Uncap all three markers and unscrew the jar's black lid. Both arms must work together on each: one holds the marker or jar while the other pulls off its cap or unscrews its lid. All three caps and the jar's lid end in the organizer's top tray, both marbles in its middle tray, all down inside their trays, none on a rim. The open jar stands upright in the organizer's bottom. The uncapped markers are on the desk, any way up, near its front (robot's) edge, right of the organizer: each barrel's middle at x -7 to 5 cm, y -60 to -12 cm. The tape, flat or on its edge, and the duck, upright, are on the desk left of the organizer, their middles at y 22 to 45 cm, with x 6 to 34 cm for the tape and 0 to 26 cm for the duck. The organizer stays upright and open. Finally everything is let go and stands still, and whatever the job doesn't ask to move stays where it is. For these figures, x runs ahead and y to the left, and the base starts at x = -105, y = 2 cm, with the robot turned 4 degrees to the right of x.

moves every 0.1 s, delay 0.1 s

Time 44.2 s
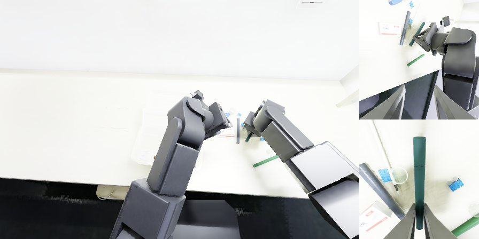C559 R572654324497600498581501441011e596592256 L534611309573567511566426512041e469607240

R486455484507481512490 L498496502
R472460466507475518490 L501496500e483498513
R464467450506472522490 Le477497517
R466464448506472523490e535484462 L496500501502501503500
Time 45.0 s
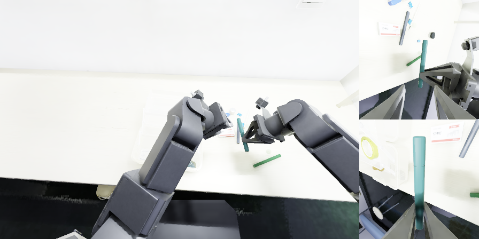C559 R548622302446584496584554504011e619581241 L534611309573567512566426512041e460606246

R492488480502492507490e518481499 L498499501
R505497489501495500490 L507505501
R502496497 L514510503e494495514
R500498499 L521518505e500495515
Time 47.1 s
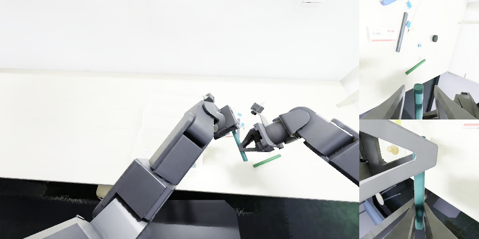C559 R544618294439579490577561515011e625574241 L544619313573568512566426512041e459604254

L500499500500500500460
L500499500500500500472
L501498500500500500488e497498504
L501498500500500500488e497498504
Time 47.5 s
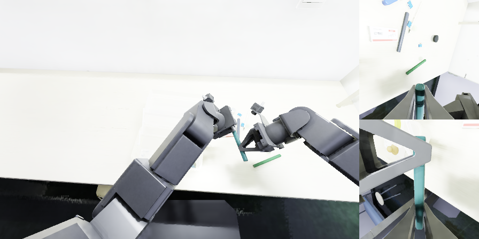C559 R545618294439579490578561515011e625574241 L543619313573568512567426513012e459604254

L501498500501501500488
R500500492 L499498507
R502500485 L498498515
R503499476e511488488 L495499524
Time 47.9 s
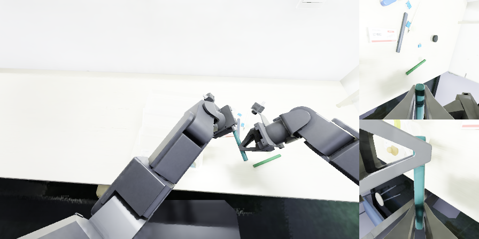C559 R545618295440579492578561515011e626573240 L544619313573567511567426510012e458603256

R503501466498499499490e513487483 L491502530500498502490
R498513462496499492490 L474504537500499511490e483481539
R493523476499503487490 L466504529499504517490e473474547
R481538484501505479490 L446503530501509528490
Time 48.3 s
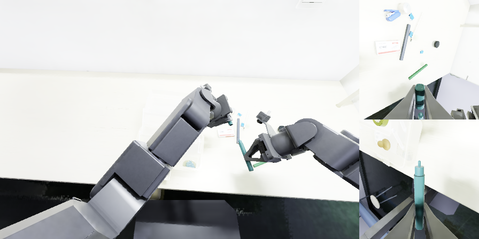C559 R548621287447585494584553512011e627571238 L539619323568572509572431510012e455597267

R472549487501507472490 L436504531501512534490
R462549488500506474490 L431502534502513537490
R468549494501506474490 L428503535502512537490
R483546494499505481490 L442509527501510531490e480444541
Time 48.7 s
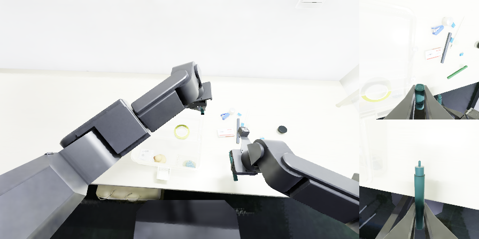C559 R541639284484599502599516500011e613583248 L515619334530595500595470493012e442580289

R489538495498502488490 L452513521500507525490e488454530
R499532498499502493490 L468520513501504516490
R501530500500501496490 L482526507501501508490
R499525498 L492528499498499503490e503499501
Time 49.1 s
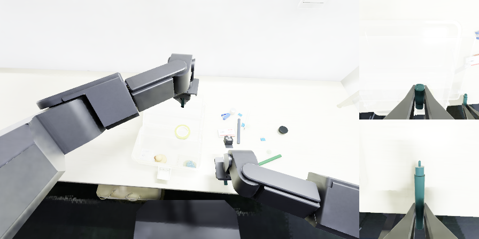C559 R538652284499600503600501498011e601590254 L500622342503600502599498483012e438565300

R499523492497502499490 L497528494498499501490e504499501
R499516491497501499490 L497514498
R498508493 L499504499
R497504494
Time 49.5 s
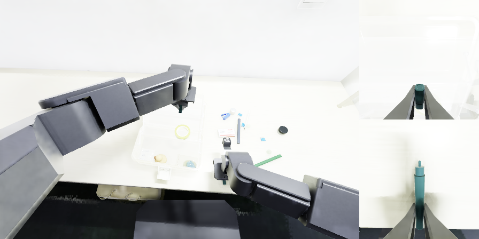C559 R539658284501600503600499497011e600592253 L499630341501600501599500483012e439565300

R496504494
R497504494
R496503494
R497502495
R499501497
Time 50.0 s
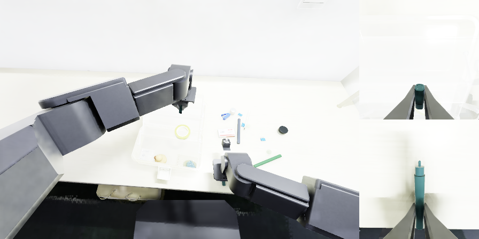C559 R538659283500600502600500497011e599592252 L499630341501600500599499483012e439565300

hold
hold
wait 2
R500500500500500500518 L501499500500500500516
R500500500500500500518 L500499500499500500516
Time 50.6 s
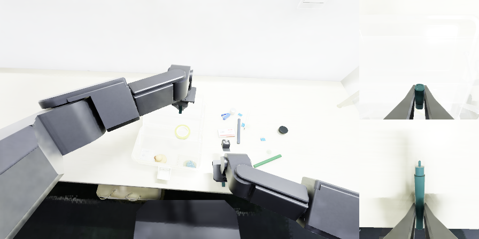C559 R538659283500600501600500497011e599593252 L499631341501600500599499484012e439565300

R500491501500500500516 L501490501499500500514
R499482503 L501480504e498478512
R500468509502495501500 L509466502502499496500e494475513
R502459515503491501500 L513456501505499493500
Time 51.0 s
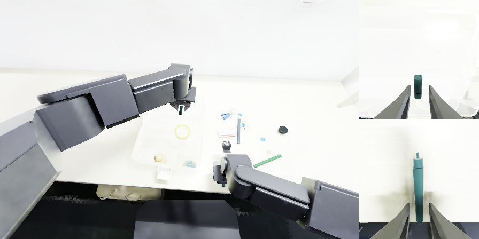C559 R537657280500600498600499496027e600592253 L499628340501600497599499486026e439563301

R518467520505481500500 L531466477502496480506
R526481517504472501500 L545475461501492470506
R537492511501467499500 L553483443500491464509
R541493514502464498500e540453515 L555483438499490462506e498570441
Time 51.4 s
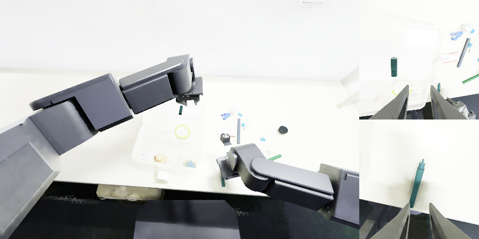C559 R542649284498600499596502528027e609582259 L511617334527596504596473497031e435568296

R541493517503464498506 L553477445500490463507
R543495517502464498506 L550473453502491466505
R544498515501465497505 L541476464501495474500
R547498516502466496500 L526481474500497483500
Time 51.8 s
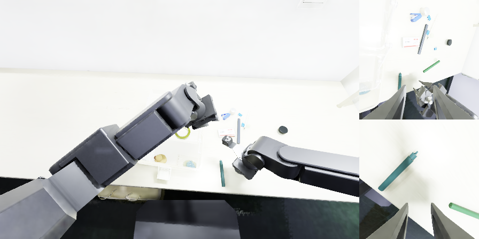C559 R553648287496600499566503575032e621566264 L528614314564576510575435511039e437591274

R546497518503465496500 L511485493502498492500
R546498517502465496500 L506486498502500495500
R546498518502465497505 L505490498501500497500
R546497518502466497505e509474504 L504490499
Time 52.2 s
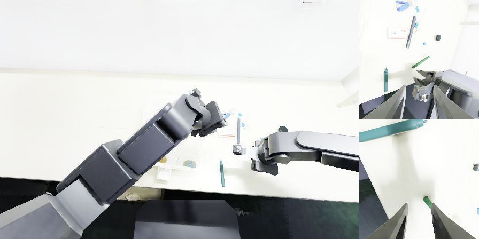C559 R566648290496600499516501599034e626554268 L531612311570570512569429512039e439597267

R544496517502470496504e508478502 L504490498
R538496515502473498500 L504490498501501497500
R528494515502480498500 L503493498
R522494510501489498500 L502497499
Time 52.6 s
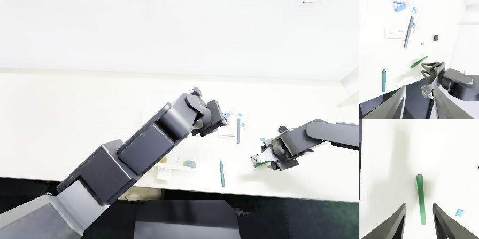C559 R579648294498600500471500596038e628547270 L532610311571569513568428512039e440597266

R513496506501495499500 L501498499
R510495504 L501498499
R509495504
R508495504
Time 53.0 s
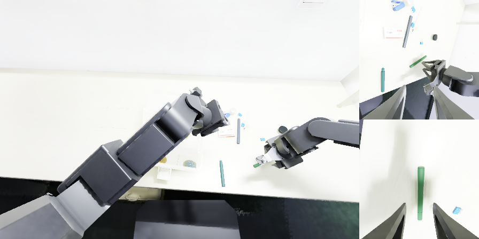C559 R581648295498600500464500593038e628545270 L532610311572568513568427512039e440597266

R507495504
R507495505
R505496504
R503498502
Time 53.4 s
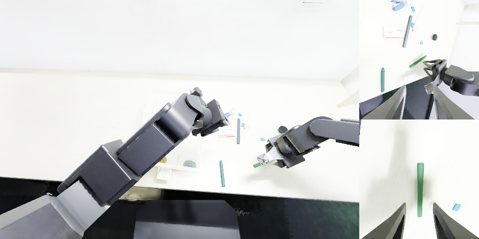C559 R583648296499600500464499593038e629545270 L532610311572568512567427511039e440597266

hold
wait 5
R500506497
R498514495
R497523494500501499500
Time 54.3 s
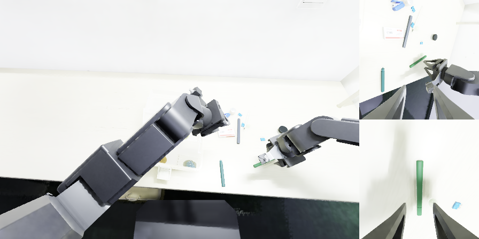C559 R584648297499600502465498594038e629545270 L532610311572568512567427511039e440597266

R495529491
R491529491497499501500
R492525496
R495515499
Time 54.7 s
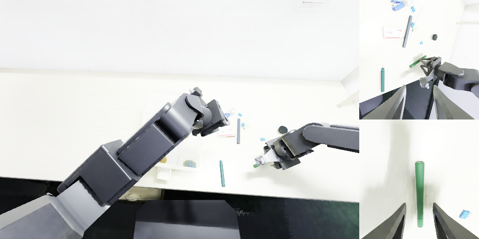C559 R584656297500600502466498594038e626549272 L532610311572568512567427511039e440597266

R494509495
R493506491
R493506491
R493505491
R493505492
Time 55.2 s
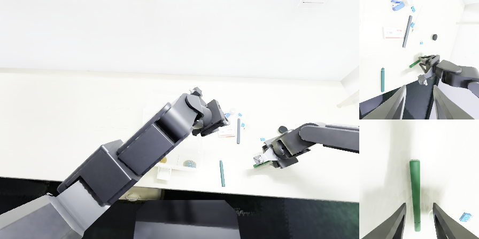C559 R585658298500600502466498594038e625550273 L532610311572568512567427511039e440597266

R493504495
R495501498
R498500499
hold
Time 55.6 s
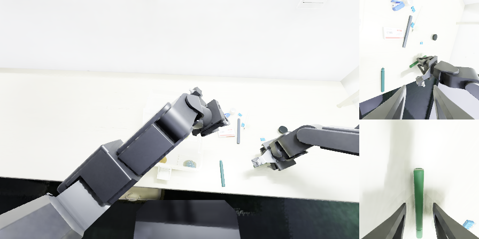C559 R583659296500600501465499594038e624551273 L532610311572568512567427511039e440597266

hold
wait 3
R500499500500500500462
R500499500500500500462
R500499500500500500476
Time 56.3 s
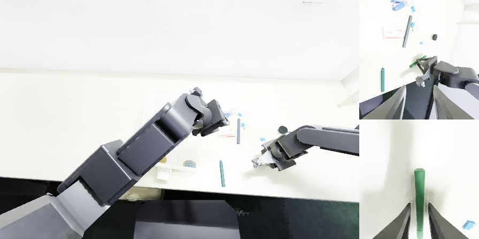C559 R583659296500600501465499594018e624551273 L532610311572568512567427511039e440597266

R500500500500500500490
R500500500500500500490
R500499500500500500490
R501489501
R501479503
R498463509499503502490
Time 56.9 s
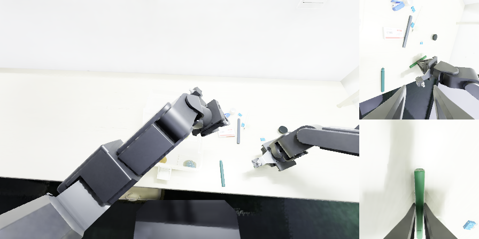C559 R583659295500600499465501594011e625551272 L532610311572568512567427511039e440597266

R497449519500507502490
R484452531498518505490
R472462530493528508490
R468472532491532507490
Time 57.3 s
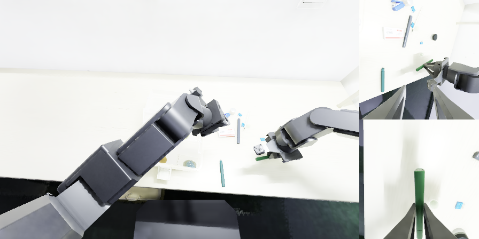C559 R579644297494599490484509598011e628545272 L532610311572568512567427511039e440597266

R467475537490535507490
R466474537490536507490e491507509
R467474535489536507490e492508505
R464475531489536509490
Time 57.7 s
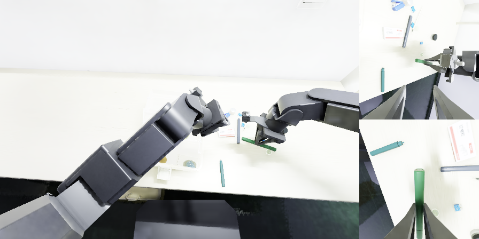C559 R565634308476595480533527590011e624547275 L532610311572568512567427511039e440597266

R464480524487534508490
R463478523487534509490
R461475525488535509490
R461475521488532510490
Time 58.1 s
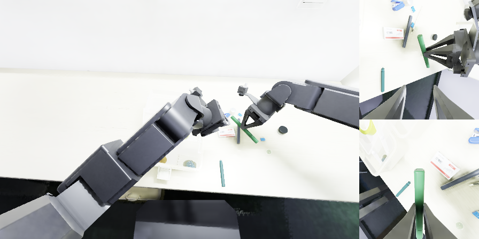C559 R553626320455588482571547553011e622550277 L532610311572568512567427511039e440597266

R459475517490528510490
R468481512493519507490e492514500
R477484506496511506490e494512498
R487490502498505504490 L506505502
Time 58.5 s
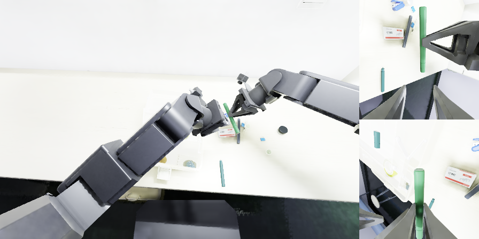C559 R541620327442581490579559517011e619554278 L532610311572568512567427511039e440597266

R493493499 L512511503
R495494501 L520522503
R495494501 L523531503498499502500
R495494501 L519530502497499503500
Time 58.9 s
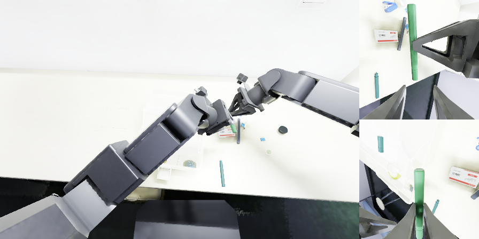C559 R540619327441580490579560514011e619556277 L538612313574566514565425509039e444598266

R495494501 L514525500497500503500
R495494501 L506516501
R497495501 L501512500
R499496501 L499508499
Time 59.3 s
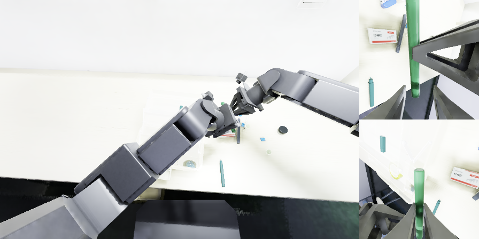C559 R539619327440580490578561514011e619556277 L543617313573567513566426511039e448598265

R500498500 L499507499
L499507499
L499507499
L500505499
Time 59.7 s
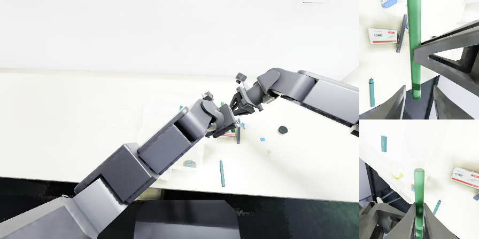C559 R539618326440579490578561514011e618556277 L543618313573567513566426511039e448598265

L500503499
hold
hold
hold
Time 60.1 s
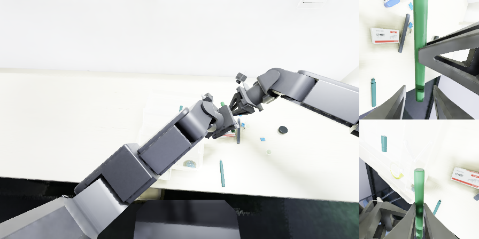C559 R539618326440579490578561514011e618556277 L543619313572568512567427512039e449599265

hold
L500499500500500500460
L500499500500500500460
L500499500500500500474
L500499500500500500488
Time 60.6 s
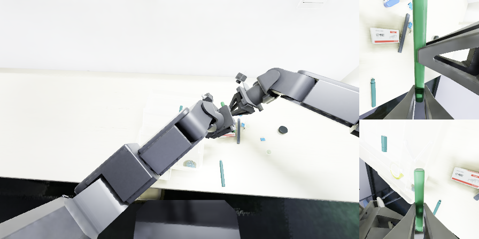C559 R539618326440579490578561514011e618556277 L543619313572568512567427512012e449599265

L500499500500500500488
L500499500500500500488
R498499508 L501499493
R497499515 L503499485
R496499523 L503499476
R496497533 L506499468
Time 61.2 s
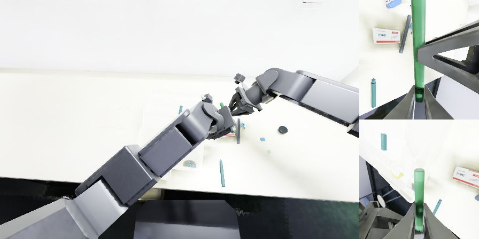C559 R538619326440579487577562515011e617556278 L542620313570569515568428513012e449599264

R501499528504505496490 L500497473499505502490
R503504510503504493490 L488496491500505506490
R505519473501503488490 L465490525503506513490
R507527453501503483490 L447490544504508519490
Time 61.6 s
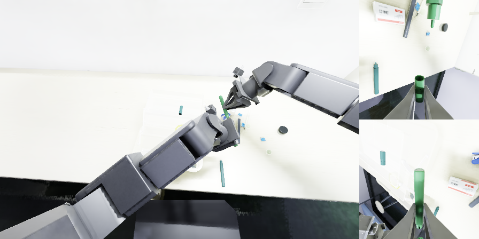C559 R538620334444583494582556512011e615556281 L542622303567574506573433512012e448598264

R509533432499502481490 L436493555506508523490
R510536428499503480490e506520476 L435498553504507525490
R507534428500502481490e500525478 L434503550502507526490
R504534428499503483490 L432502552502507526490
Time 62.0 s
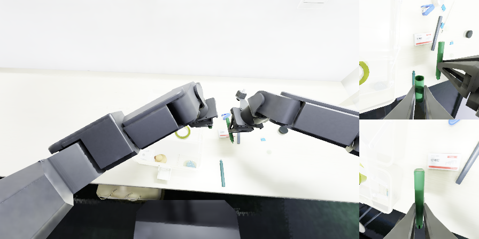C559 R551634313471596500595529505011e624561276 L528620319544590501590456500012e444582285

R504531433499503483490 L432500553502507526490
R502530437499503484490 L432500551502506526490
R495528451499500490490 L443504543502504521490
R494527465498499494490 L453508534502502516490
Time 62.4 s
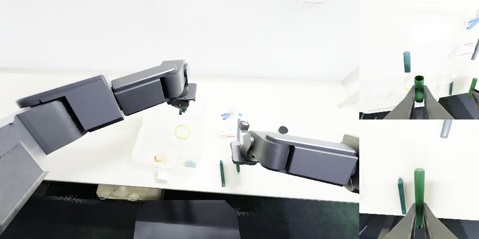C559 R556646291495600502600505497011e621571271 L507621335513599499598487486012e438563298

R500527484500500496490 L469516520501500510490
R501529492 L479521511500499506490e501492504
R504528495499501497490 L487520506e502495503
R505524498499501497490 L490516504
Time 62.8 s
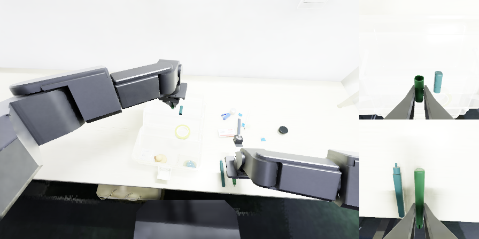C559 R554655284498600502600502498011e617577268 L497629341501600499599499484012e438558301

R502514500 L494505506
R503508499e497506493 L497500503
R502504499e498505493 L500497502
R501505496 L500497502
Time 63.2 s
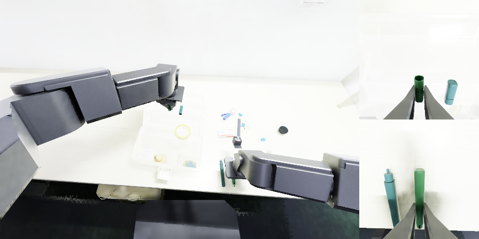C559 R555659285499600502600501498011e616579266 L495632342499600500599501485012e439558301

R500504497 L500497502
R500504499 L500497502
R500503498 L500497502
R501501498 L500497502
